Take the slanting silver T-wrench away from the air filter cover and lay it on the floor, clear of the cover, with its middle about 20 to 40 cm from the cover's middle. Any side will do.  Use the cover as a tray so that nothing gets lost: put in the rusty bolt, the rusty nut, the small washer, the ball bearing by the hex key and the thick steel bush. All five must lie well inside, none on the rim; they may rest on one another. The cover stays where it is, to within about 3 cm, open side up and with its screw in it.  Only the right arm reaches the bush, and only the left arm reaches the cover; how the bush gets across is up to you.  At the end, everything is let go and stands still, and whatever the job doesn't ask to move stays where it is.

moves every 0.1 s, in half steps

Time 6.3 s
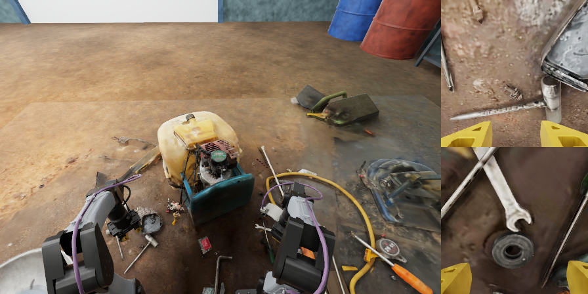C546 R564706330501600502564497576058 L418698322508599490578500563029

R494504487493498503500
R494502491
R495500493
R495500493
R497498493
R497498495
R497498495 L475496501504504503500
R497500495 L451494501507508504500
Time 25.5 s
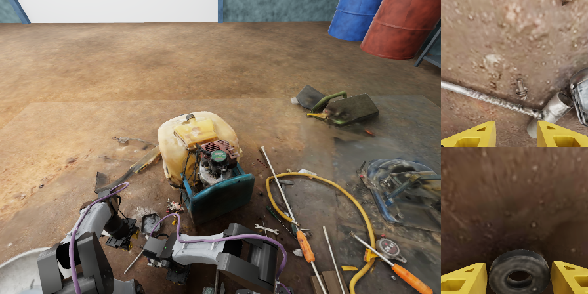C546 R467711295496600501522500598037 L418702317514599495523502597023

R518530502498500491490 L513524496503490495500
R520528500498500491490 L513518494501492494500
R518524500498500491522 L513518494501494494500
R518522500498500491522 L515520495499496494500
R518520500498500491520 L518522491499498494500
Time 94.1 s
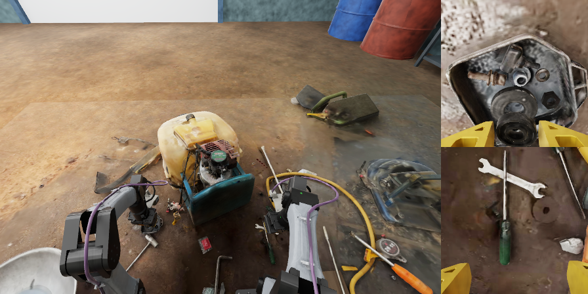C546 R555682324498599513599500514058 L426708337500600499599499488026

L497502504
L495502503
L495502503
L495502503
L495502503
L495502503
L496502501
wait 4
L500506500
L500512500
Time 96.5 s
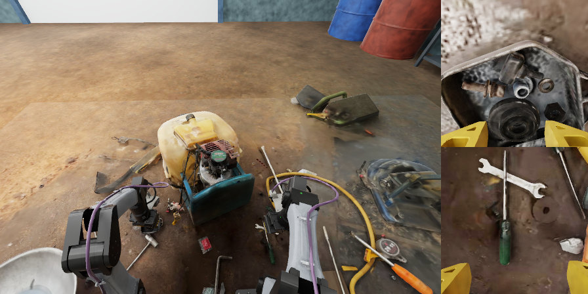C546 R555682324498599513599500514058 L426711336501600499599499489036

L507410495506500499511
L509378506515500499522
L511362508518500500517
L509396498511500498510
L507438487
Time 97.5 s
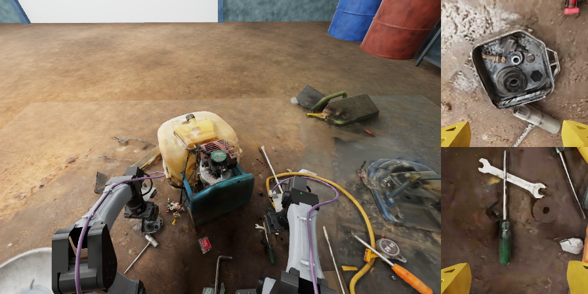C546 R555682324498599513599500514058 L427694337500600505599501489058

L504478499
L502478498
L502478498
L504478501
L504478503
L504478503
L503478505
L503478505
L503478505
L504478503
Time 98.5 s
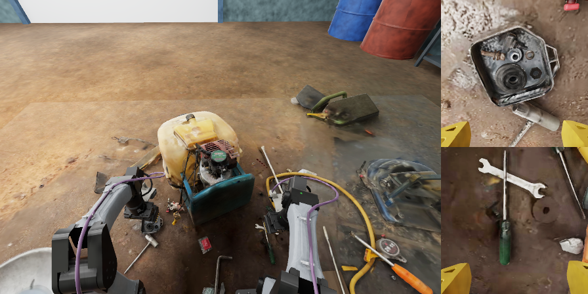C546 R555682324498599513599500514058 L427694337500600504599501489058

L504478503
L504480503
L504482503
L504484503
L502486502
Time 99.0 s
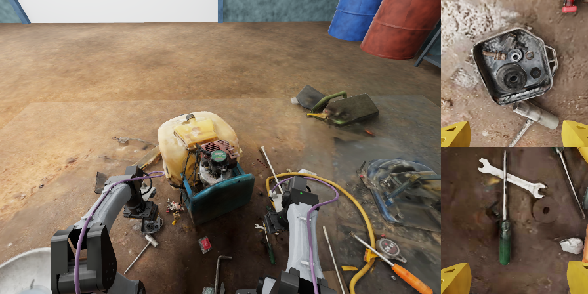C546 R555682324498599513599500514058 L427693337500600505599501489058

L504490501
L504490501
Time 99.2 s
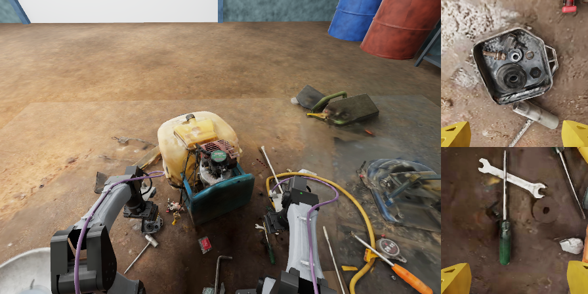C546 R555682324498599513599500514058 L427693337500600505599501489058

done
